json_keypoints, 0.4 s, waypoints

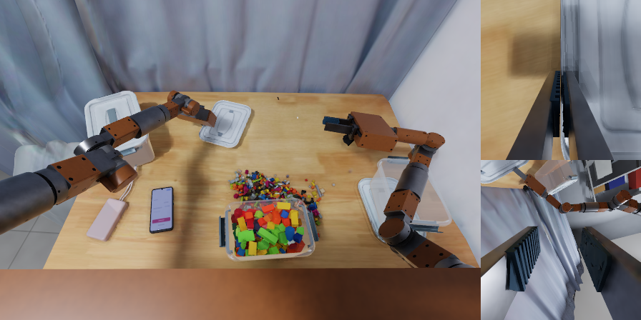R 534 -261 285, 22 98 0, -90 20 39, 36. L 765 162 51, 46 -16 -87, -32 -95 0, 2. Base. Camera 64 -2 783, 57 0 -82, 0 -100 0
{"right": {"points": [507.7, -378.5, 284.8, 559.5, -267.1, 274.5, 509.0, -255.8, 296.2]}, "left": {"points": [709.0, 180.7, 155.3, 761.2, 151.5, 50.7, 768.2, 172.0, 50.7]}, "base": [0.0, 0.0, 0.000]}

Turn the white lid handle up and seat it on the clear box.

{"right": {"points": [509.8, -378.8, 279.7, 562.4, -267.7, 265.6, 510.4, -256.0, 294.8]}, "left": {"points": [687.6, 191.1, 153.5, 752.3, 159.6, 57.0, 758.7, 178.6, 57.1]}}
